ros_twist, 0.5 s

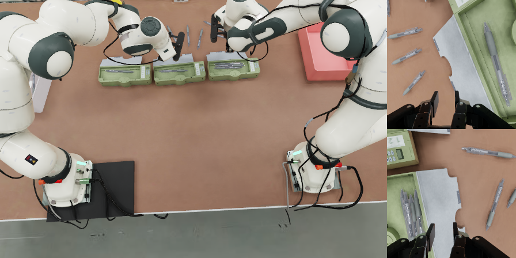R 544 -211 100, 15 -1 -99, 98 -12 15, 32. L 551 85 91, 41 -9 -91, -85 32 -41, 30. Camera -247 -3 1105, 35 -2 -94, -5 -100 0

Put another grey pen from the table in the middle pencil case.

right_twist: {linear: {x: 0.119, y: -0.004, z: -0.025}, angular: {x: 0.02, y: 0.10, z: -0.26}}
right_gripper: {position: 0.032}
left_twist: {linear: {x: 0.072, y: -0.003, z: -0.009}, angular: {x: 0.16, y: -0.06, z: -0.31}}
left_gripper: {position: 0.030}
